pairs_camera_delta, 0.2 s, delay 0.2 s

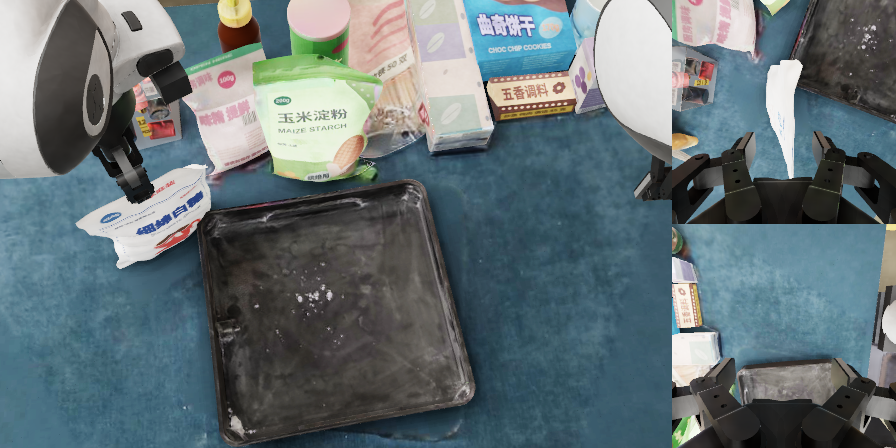R 252 -68 624, 1 41 91, 9 91 -41, 85. L -209 -57 736, 0 40 92, 52 78 -34, 52. Camera 859, 0 -40 -92

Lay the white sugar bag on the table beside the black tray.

L: position x=+0 y=+23 z=+42 rotation rx=-0.4 ry=+0.1 rz=+0.0 grip=-1
